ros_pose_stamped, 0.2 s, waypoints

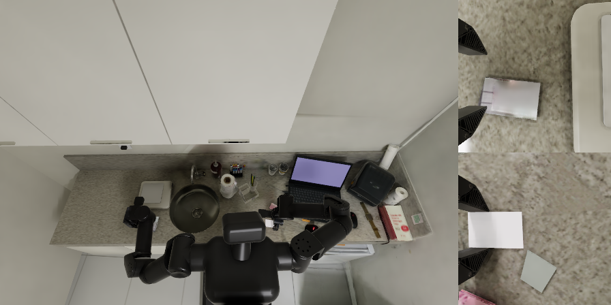R 257 -254 10, 0 -2 -100, 99 -13 0, 48. L 235 578 48, -1 0 -100, -3 -100 0, 68. Camera -112 36 1460, 54 0 -84, -1 -100 -1
right_pose: {position: {x: 0.2566, y: -0.2538, z: 0.0100}, orientation: {x: 0.753, y: 0.658, z: -0.006, w: 0.005}}
right_gripper: {position: 0.0481}
left_pose: {position: {x: 0.2354, y: 0.5781, z: 0.0480}, orientation: {x: 1.000, y: -0.013, z: -0.007, w: 0.001}}
left_gripper: {position: 0.0678}

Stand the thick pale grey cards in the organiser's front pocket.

right_pose: {position: {x: 0.2557, y: -0.2538, z: 0.0112}, orientation: {x: 0.753, y: 0.658, z: -0.006, w: 0.006}}
right_gripper: {position: 0.0336}
left_pose: {position: {x: 0.2355, y: 0.5781, z: 0.0480}, orientation: {x: 1.000, y: -0.013, z: -0.007, w: 0.001}}
left_gripper: {position: 0.0677}
